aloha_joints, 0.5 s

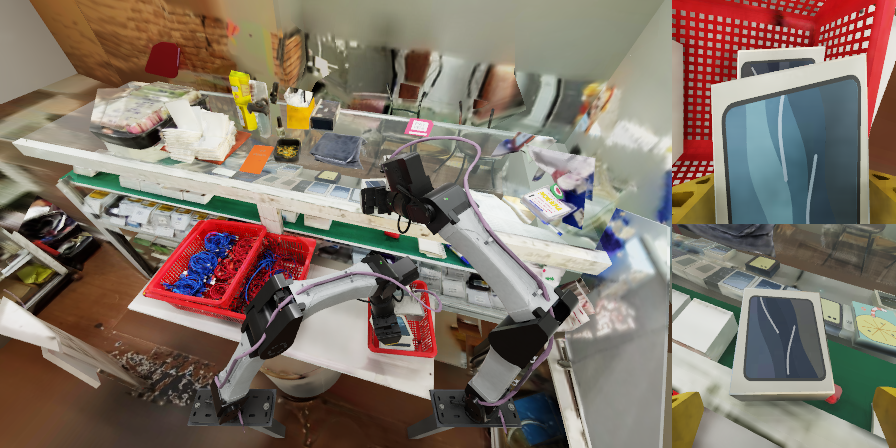R joints 36 101 118 -55 22 16, 411 -85 377, 80 13 -58, 17 -99 1, 93. L joints -60 123 104 -65 16 24, 176 -98 105, -19 -24 -95, -98 -5 20, 67. Camera -111 41 858, 66 1 -75, 0 -100 0
[-1.054, 2.146, 1.822, -1.127, 0.286, 0.423, 0.71, 0.634, 1.765, 2.052, -0.968, 0.377, 0.277, 0.98]

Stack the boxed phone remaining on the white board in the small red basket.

[-1.048, 2.132, 1.870, -1.081, 0.389, 0.515, 0.55, 0.637, 1.769, 2.052, -0.939, 0.382, 0.286, 0.99]
